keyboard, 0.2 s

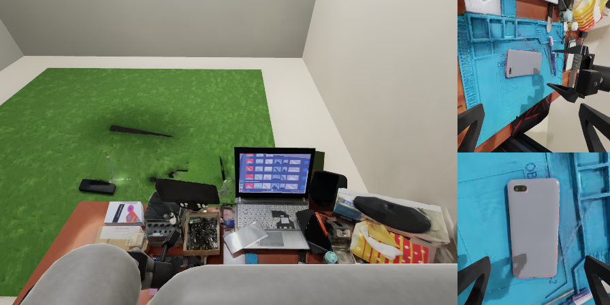R 139 759 146, -19 98 5, 21 -1 98, 87. L -78 661 178, 79 61 9, 61 -79 1, 89. Base. Camera 863, 0 72 70, 100 0 0

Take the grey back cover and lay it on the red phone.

R> d13 r22 s3
